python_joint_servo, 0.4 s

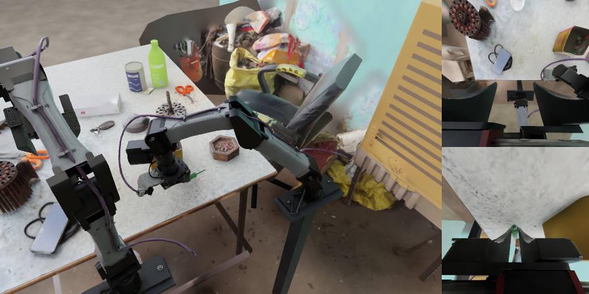R joints 61 140 123 -80 7 -37, 239 36 36, 4 -16 -99, 99 15 2, 17. L joints 10 85 112 -88 5 9, 273 352 310, 49 1 -87, 1 -100 0, 87. Camera -426 276 829, 64 -36 -68, -49 -87 0
right.servo_j([1.064, 2.438, 2.151, -1.396, 0.115, -0.649])
right.gripper.move(0.017)
left.servo_j([0.182, 1.479, 1.947, -1.530, 0.080, 0.153])
left.gripper.move(0.087)

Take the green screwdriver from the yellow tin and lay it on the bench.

right.servo_j([1.065, 2.441, 2.099, -1.372, 0.123, -0.675])
right.gripper.move(0.000)
